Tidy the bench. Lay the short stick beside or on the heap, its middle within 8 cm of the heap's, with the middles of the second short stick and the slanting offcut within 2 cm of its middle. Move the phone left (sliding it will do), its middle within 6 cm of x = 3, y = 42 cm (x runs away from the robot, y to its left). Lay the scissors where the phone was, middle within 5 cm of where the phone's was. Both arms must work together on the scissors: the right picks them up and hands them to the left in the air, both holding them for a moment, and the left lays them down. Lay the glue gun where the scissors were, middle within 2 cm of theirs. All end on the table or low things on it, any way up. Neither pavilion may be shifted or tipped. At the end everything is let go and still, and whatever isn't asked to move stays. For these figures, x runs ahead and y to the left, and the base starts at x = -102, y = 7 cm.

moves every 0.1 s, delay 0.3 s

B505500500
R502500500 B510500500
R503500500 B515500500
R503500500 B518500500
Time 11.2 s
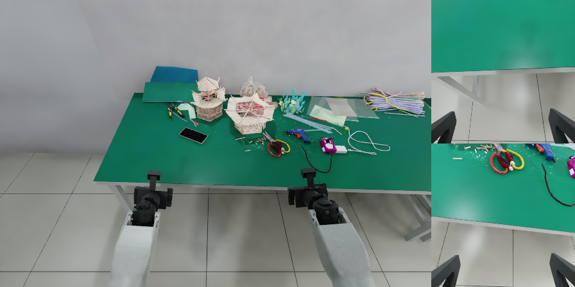C547 R582680365505561579599487504089e577652214 L439684364490561578599516500089e449652213 E500547

R503500500 B520500500
R502500500 B520500500
B520500500
R502499500 B520500500
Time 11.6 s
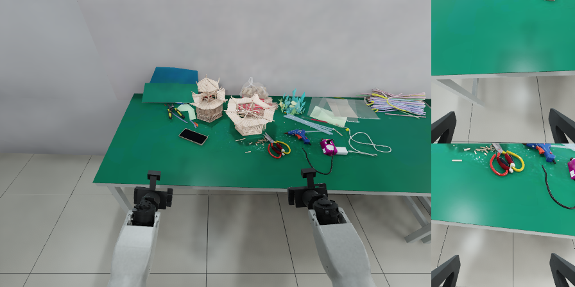C546 R587679369504561579599487505089e584650218 L444682367489561578599516502089e456650216 E500547

B520500500
B520500500
B520500500
B520500500
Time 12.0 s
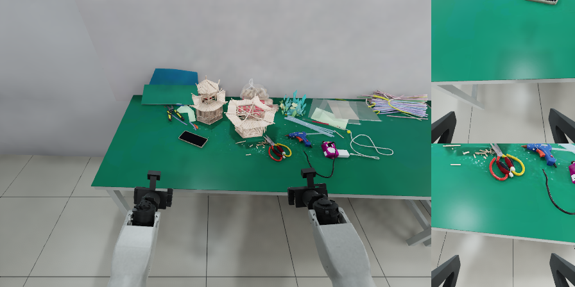C547 R584685361505561579599487504089e579656210 L441688361490561578599516500089e452656209 E500547

B519500500
B519500500
B519500500
B520500500
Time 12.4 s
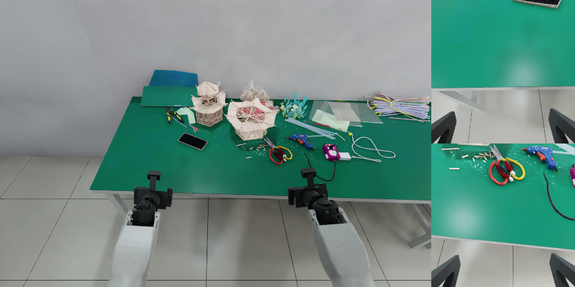C546 R582682364505561579599487504089e577653212 L439685363490561578599516500089e449653212 E500547

B520500500
B520500500
B520500500
B520500500
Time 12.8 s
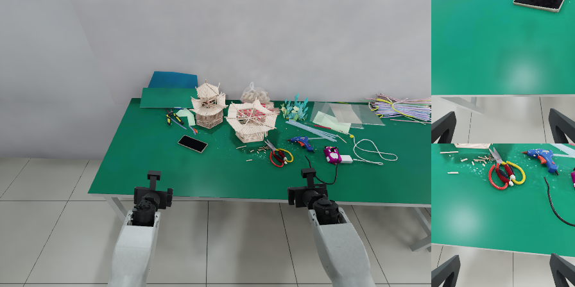C547 R583683362506561579599487503089e577654210 L441686363491561578599516499089e449654211 E500547

B520500500
B520500500
B520500500
B520500500
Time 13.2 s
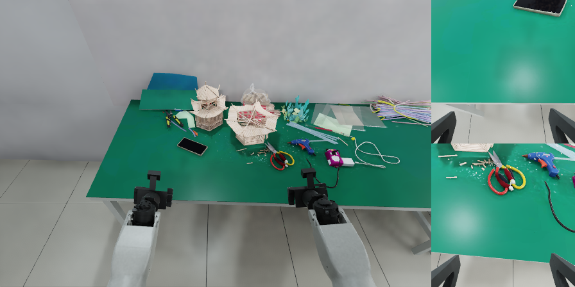C547 R581682363506561579599487503089e575653212 L438685364491561578599516500089e447653212 E500547

B519500500
B519500500
B519500500
B520500500
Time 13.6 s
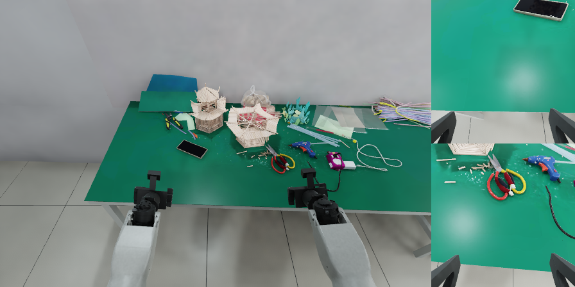C547 R583682363505561579599487504089e578653211 L440685362490561578599516500089e450653211 E500547

B520500500
B520500500
B520500500
B520500500
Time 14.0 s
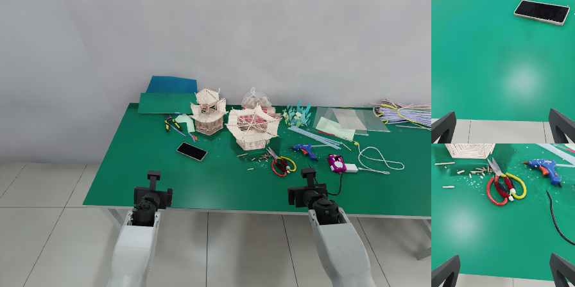C547 R581683358506561579599487503089e575654207 L438686358491561578599516500089e447654207 E500547

B520500500
B520500500
B520500500
B520500500
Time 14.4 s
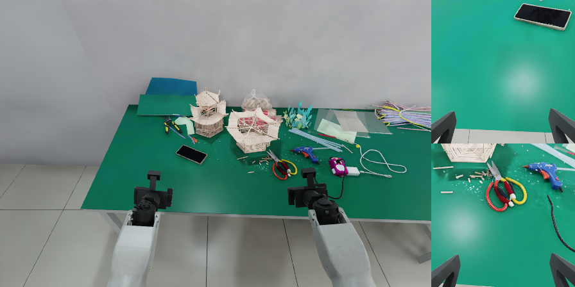C547 R582683366506561579599487503089e576655214 L440687366491561578599516499089e449655215 E500547

B520500500
B520500500
B520500500
B520500500
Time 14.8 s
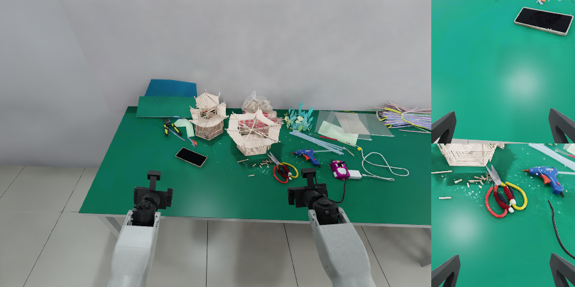C546 R580679367505561579599487504089e576651215 L438683366490561578599516500089e448651215 E500547

B519500500
B519500500
B519500500
B520500500
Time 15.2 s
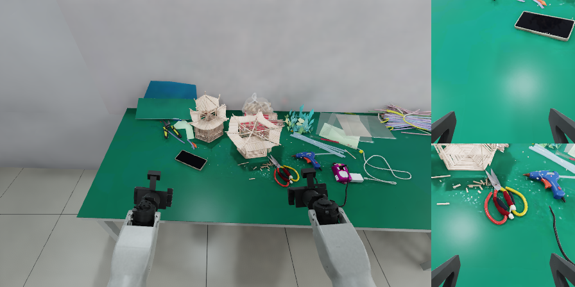C546 R585682365505561579599487504089e581653214 L443685364490561578599516501089e453653213 E500547

B520500500
B520500500
B520500500
B520500500
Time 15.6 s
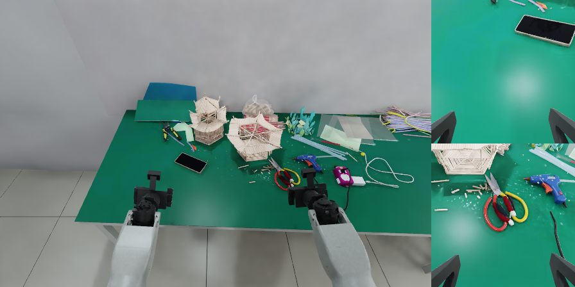C547 R584682363505561579599487504089e580653212 L442685363490561578599516500089e452653212 E500547

B520500500
B520500500
B520500500
B520500500
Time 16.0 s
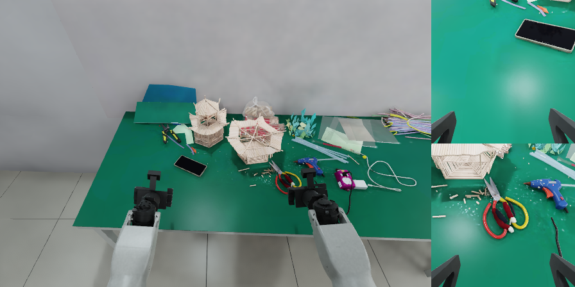C547 R581684364505561579599487504089e577655212 L439687363490561578599516501089e449655212 E500547

B520500500
B520500500
B519500500
B519500500
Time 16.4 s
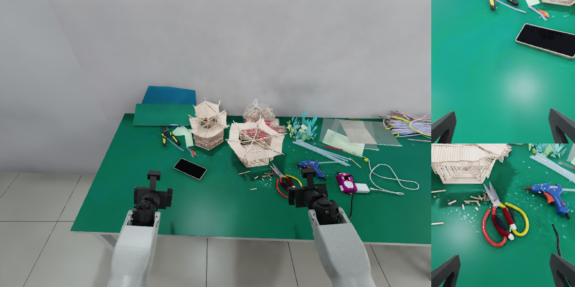C546 R583681365506561579599487503089e577653213 L440685365491561578599516500089e449653214 E500547

B519500500
B520500500
B520500500
B520500500
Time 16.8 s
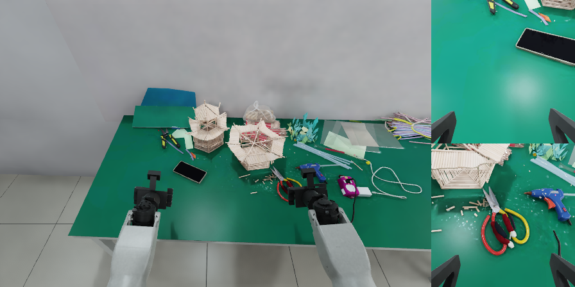C547 R583681366506561579599487503089e578653214 L440685366490561578599516500089e450653214 E500547

B520500500
B520500500
B520500500
B520500500
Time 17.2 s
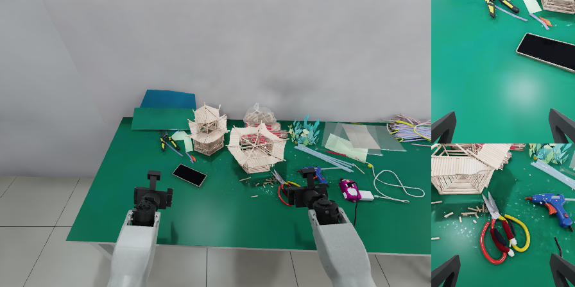C547 R586683366505561579599487504089e582654214 L444686365490561578599516500089e454654214 E500547

B520500500
B520500500
B520500500
B520500500
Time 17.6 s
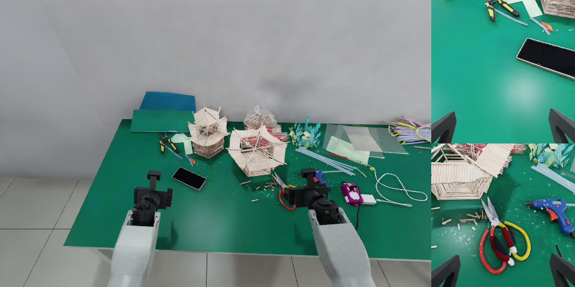C547 R581684364506561579599487503089e576656212 L438688364490561578599516500089e448656212 E500547

B520500500
B519500500
B519500500
B519500500
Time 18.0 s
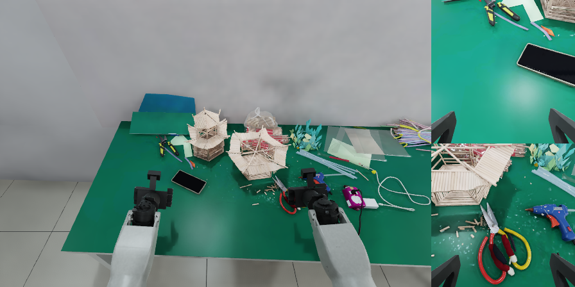C547 R579684362506561579599487503089e574655211 L436687362490561578599516500089e446655211 E500547

B520500500
B520500500
B520500500
B520500500
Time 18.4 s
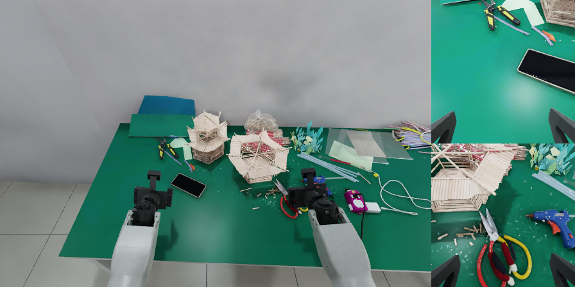C546 R584679364506561579599487503089e578651213 L441683365491561578599516500089e451651214 E500547

B520500500
B520500500
B520500500
B520500500
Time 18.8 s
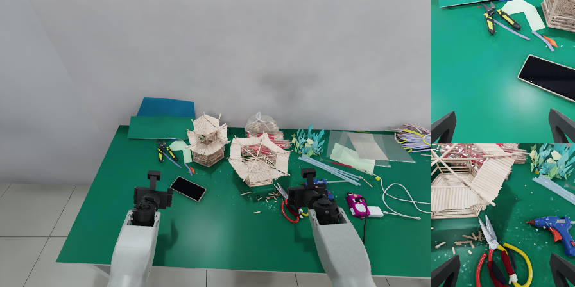C546 R583682365505561579599487503089e578653214 L441685365490561578599516500089e450653214 E500547

B515500500
B510500500
hold
hold
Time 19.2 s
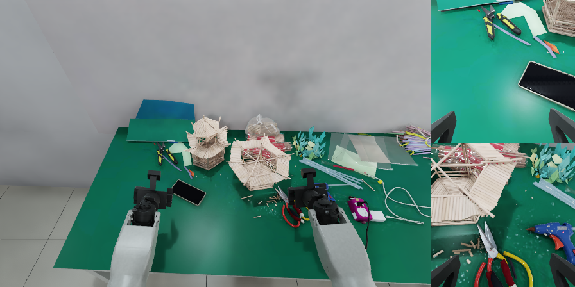C547 R582679366505561579599487504089e578651214 L440683365490561578599516500089e450651214 E500547

hold
hold
R503505500496499500500 L503504502496505505500
R506509500493498499500 L507507505491510510500
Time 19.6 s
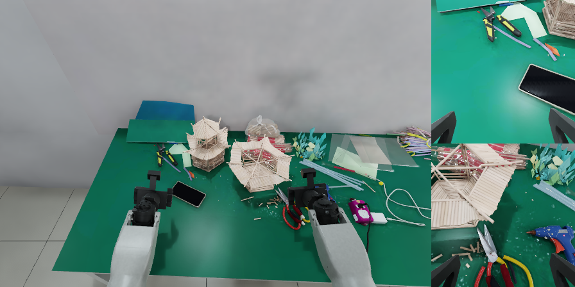C547 R584683362506561579599487503089e579655211 L441687362490561578599516500089e450655211 E500547

R509510500491498499492 L506506508490513512500
R510507502492498499492 L499502511491512512500
R508507503492497499491 L497503510491512512500
R507509502491497500500 L499505509490513512500
R508509501491497500493 L502505509491514511500
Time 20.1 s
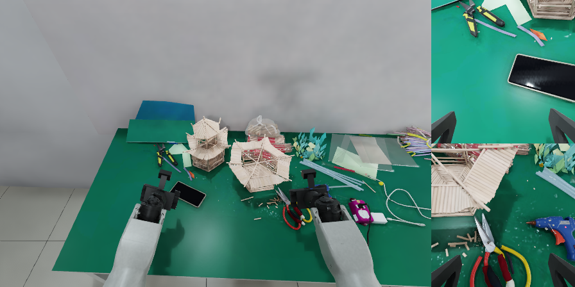C547 R586687361505569572599487506084e582654213 L447690363495569572595525483089e442653215 E500547

R509508502492497499495 L501504510491514511500
R509509501492497499493 L498504511491514511500
R509509501491497500500 L497503512492514510500
R509507500491497500493 L498500512492515509500e487459530
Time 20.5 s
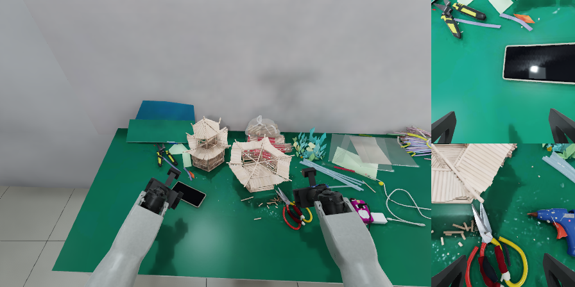C547 R589691361502578563598488512074e588653218 L451693365497578563586534461089e429648225 E500547

R510503501491498499495 L500497511492515509500e492456531
R511501502491498499493 L502496512492515508500
R508501502491497500495 L505495512492516507500
R510501502491497500493 L501495513492516507500
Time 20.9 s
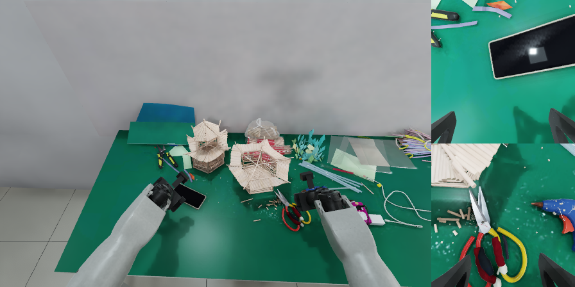C546 R591701363500585553598489518066e593650225 L452703370499585552569538439089e419642239 E500547

R512501502491497500500 L500494514493516507500
R511502502491497500493 L500495514493516506500
R511503502491497500495 L503497513493516505500
R511503502492497500493 L504498513492516504500
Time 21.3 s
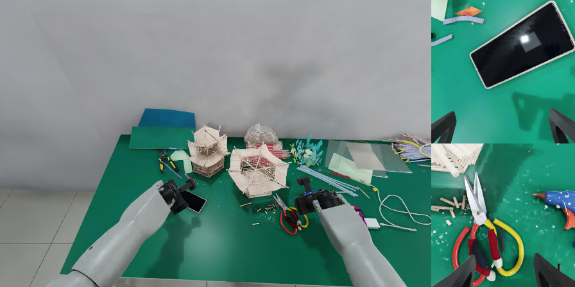C547 R591719362497591542597492524057e597652232 L454720370502591540550534420089e417642249 E500547

R515503502492498499500 L508499513493517503500
R523503503491498498493e552462534 L509501513493518503500
R527502505490498498495e540464537 L508502512493518503500
R527501508491497499493e527469536 L508502511493517502500
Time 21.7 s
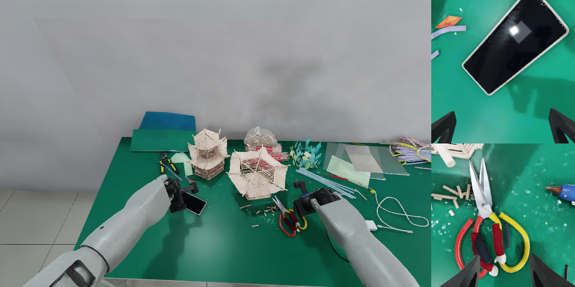C547 R595725363492595531595498530048e611644242 L460724374504596529527527407089e424634262 E500547

R524501510492497499500 L509502512493517501500
R519502509493498500493 L509502512493518500500
R510504506493498501495 L510503511494518500500
R507509503492497501493e497484528 L511503511494518499500
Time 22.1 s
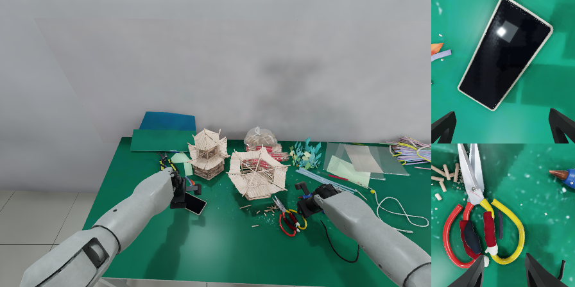C547 R601729362492598517594502534040e623634254 L463727377507598517501517401089e429630273 E500547

R507511504492497501500e492484531 L511504510493518499500
R507511506495498501500 L511506510493518499500
R506509509498499500500 L511505511496512499500
R501504506 L512502508497511498500
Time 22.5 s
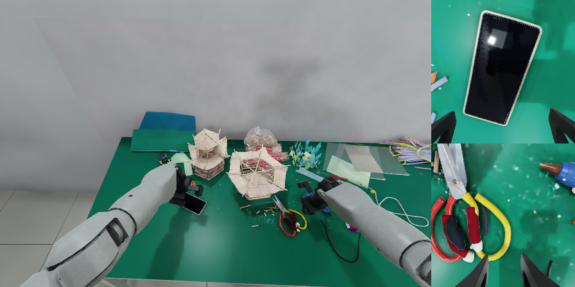C547 R606733362490599505592507538031e623628264 L466730379511599504475507403089e440625283 E500547

R496501503 L511500504498507499500
R497501501 L507503502498505500500
R499504500e512509498 L506505503499503499500e495514501
R499507500 L501509503e483520498
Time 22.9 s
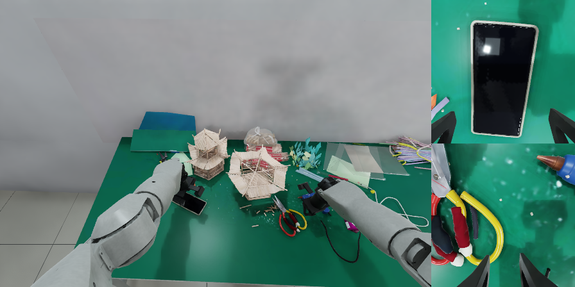C547 R608736364490599501592509538030e619627270 L468733381513599497459502409089e458620292 E500547

R505508499 L492515499499500500500
R505506500 L490517494498501502500
R502506501 L498515497
R501506500 L503510500499502500500e496513500
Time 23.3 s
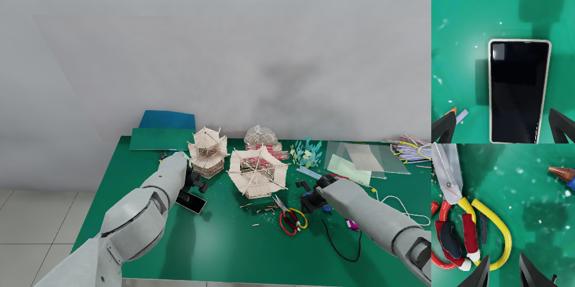C547 R600734361489599501592510538030e615626266 L468730381515599496454503411089e457618292 E500547

R501504500 L506504504e493511500
R500504500e506500502 L503502504
R502503500e504497503 L498500503
R504501500 L497500502
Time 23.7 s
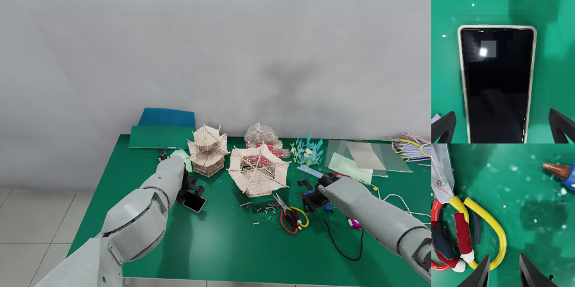C547 R601734363489599501591509539030e618628268 L465735379513599493454499411089e458621292 E500547

R502498504 L496500501
R501499503 L498500501
hold
hold
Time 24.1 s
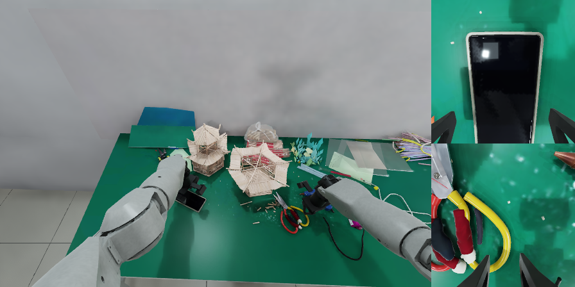C547 R603729358489599500592510539030e622621265 L467728377513599493453500412089e459616290 E500547

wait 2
R499509497 L500509500
R499517495 L499517500
R500522496 L499521500e495522498
R499522498 L499521499e494522498
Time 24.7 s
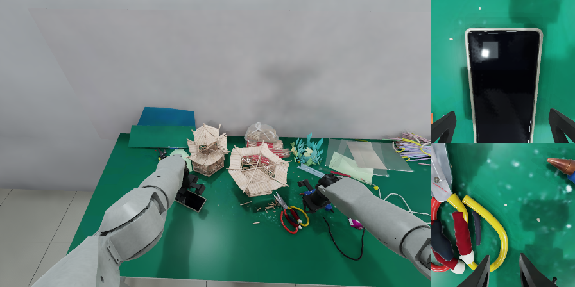C547 R604729359489599501592510539030e622622265 L467728378513599493454500411089e458616290 E500547

R499518498 L498516499
R499512499e500502505 L498511499
R500506500500500499470e501496506 L500506499500500500460
R501503500500500499470 L505501502501500500460
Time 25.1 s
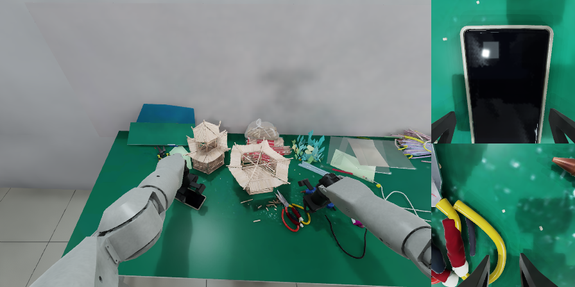C547 R607730362489599501591509540030e626622268 L470730380513599494454500411089e462617292 E500547

R501500502500500500484 L502501500500500501460
R500501500500500500490 L500501501500500500460
R499501500500500500490 L501500501500501500460
R499502499500500500490
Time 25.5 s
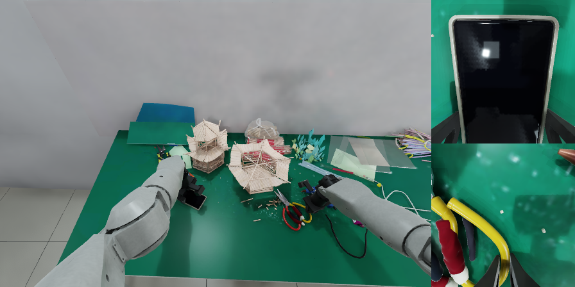C546 R604730362490600501592509538011e622620269 L466730382513599494454500411079e461616295 E500547

R500492500e511492502 L502496502
R500492500e511490503 L502491501
R500485500 L498485500e445514485
R502482505 L496488501e454511487
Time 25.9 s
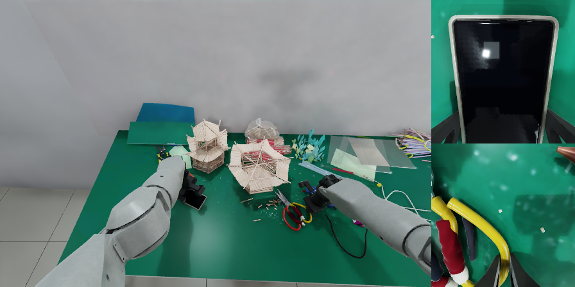C546 R604730361490600501592509538011e623620269 L466730382513599494453500412079e460616294 E500547

R501483505 L487496497e473507492
R501489503 L490501499
R499491501 L497502499
R499491502 L502501500
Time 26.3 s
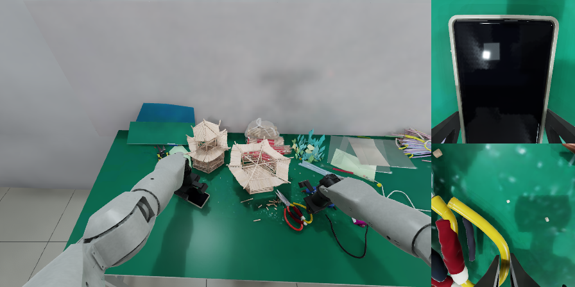C546 R604727360491600500592508538011e627617268 L469726382513599494451501413079e450619292 E500547

R500489503 L504499501
R500492504 L503500501
R501494505
R500497503
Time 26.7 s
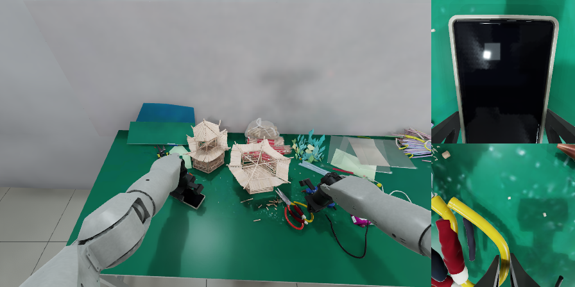C546 R604724360490600500592509538011e630615269 L465727381511599493452499412079e448619291 E500547

hold
hold
hold
R489491494 L484500500500502500490
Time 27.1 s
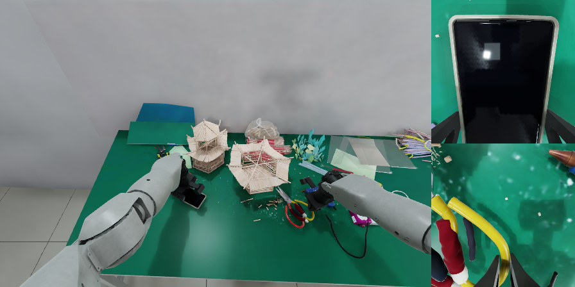C546 R604722361491600501592508538011e631612269 L466726381512599493452500412079e447619291 E500547

R479482488 L470499499500504500490
R482481493 L471500498500504500490
R486480494 L462500499500503501490
R484482486502502500490 L463501498500505501490
R478484474 L461500498501506501490
R483490481e512488497 L472500499500504501490
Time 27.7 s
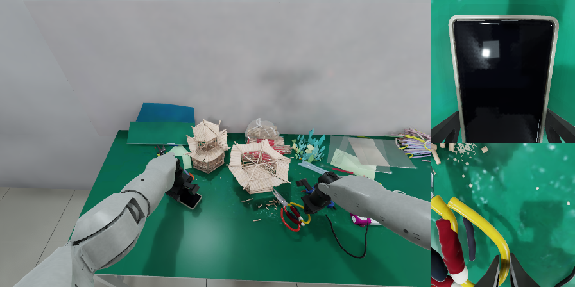C546 R597717356490600500592509538011e636607269 L459726381513599492448500414079e444618291 E500547

R486495477499501500490e511489497 L470501497500504501490
R487494474500503499490 L467500498500505501490
R482487475501504501490 L464500498500506500490
R487493480 L473499500500504500490
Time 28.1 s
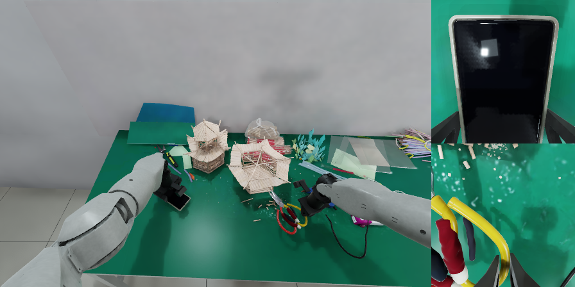C546 R590712348490600500593509536011e642603267 L447726380512599492443500418079e439617291 E500547

R487497474500501500490e510490496 L476502499
R485496470500503500490e511488496 L483506499500502501490
R482492466 L485507500500503500490
R486490485501502501490 L495505500499503501490
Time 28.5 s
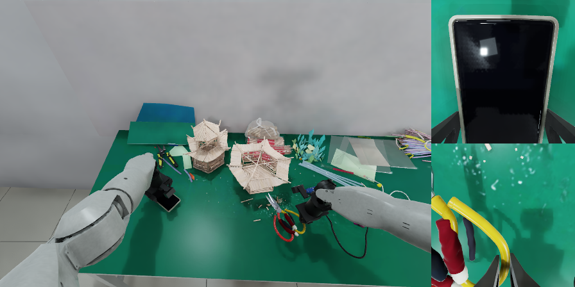C546 R585708340490600502594508532011e646601263 L436726380512599491438500421079e438616292 E500547

R485495485501503500490 L504506502
R481498478501504500490 L500507501
R472496471500504501490 L498508500
R479500477 L498507498
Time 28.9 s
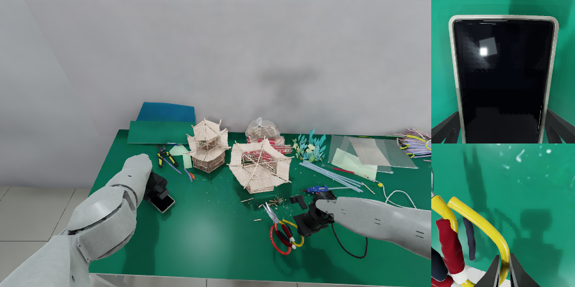C546 R579705329491600501595508530011e650598260 L431727379511599491436500423079e443615294 E500547

R477505490500503501490 L498505498500500500514
R469507500501506500490e485511514 L498503498500500500511
R460506503500506500490e479515519 L498503498500500500511e504500501
R465501504500502502490 L496503496e508500502
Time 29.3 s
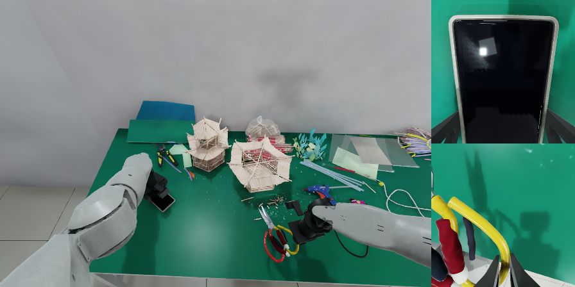C547 R572702318491600502596509525011e651598257 L432726377511599491436500423079e444614292 E500547

R471505511501502502490 L498503496
R476510518500504500490 L501502498
R473512523500506499490
R473507515500503501490 L497502497e500501499
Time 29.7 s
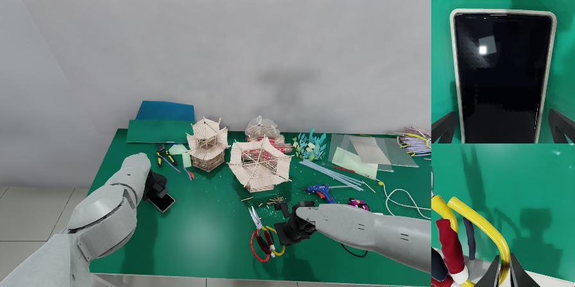C547 R560704318490599502598509519011e645603262 L431726377512599492437501422089e444614292 E500547

R470507515500502502490 L496489497e456504484
R471509518500504501490 L501475499
R480507517501504500490 L499472500e438501477
R486501507 L501470492501503500496e438501473
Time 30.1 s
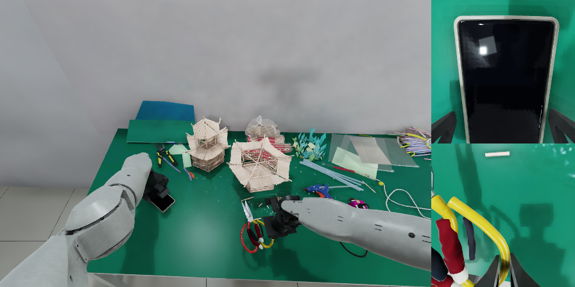C547 R551707325491600503599509513011e637608267 L432726377511599491436500423089e441614291 E500547

R493499500 L511472486502506499500e445500472
L520477484502508499500e458500476
L528484481502509498492
L534489482503510498492
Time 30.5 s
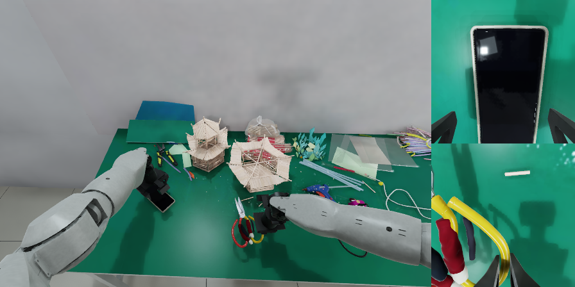C547 R545710330491599504599509510011e630611271 L433717377511599492435501424087e424615284 E500547

L534492481503510498500
L533492480502510498493
L532492480502510498493
L532491481503510498500
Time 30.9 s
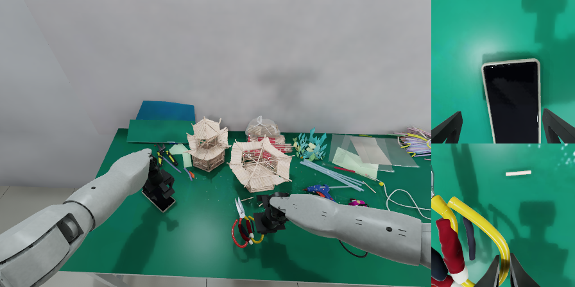C547 R545710330491599504599509510011e630611271 L444711370513599494426505433077e413615277 E500547

L530491482503510499493
L531491481503510499493
L533491482503510499500
L534490482503510498493
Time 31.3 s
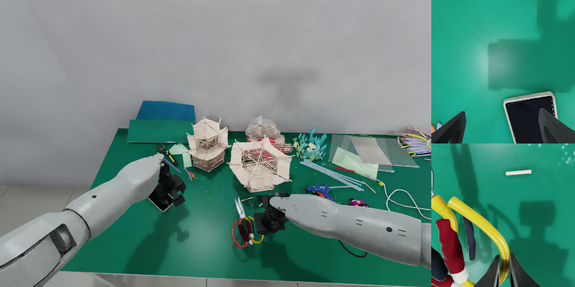C547 R545710329491599504599509510011e630611271 L458709363515599495417509444069e409617273 E500547

L533490482503509498493
L533490481503509498500
L533491481503510499493
L534491481504510499493
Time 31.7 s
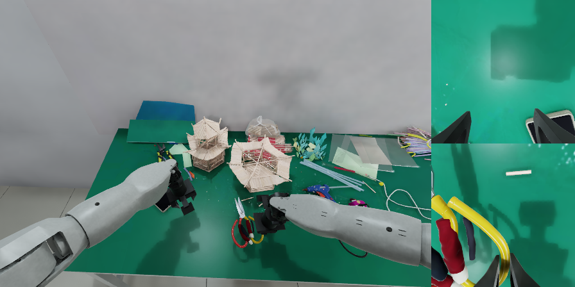C547 R545710330491599504599509510011e630611271 L471706356516599497411513456058e408617271 E500547

L534490482504510498500
L535490482503510498493
L534490482503510499493
L536489481503510498500
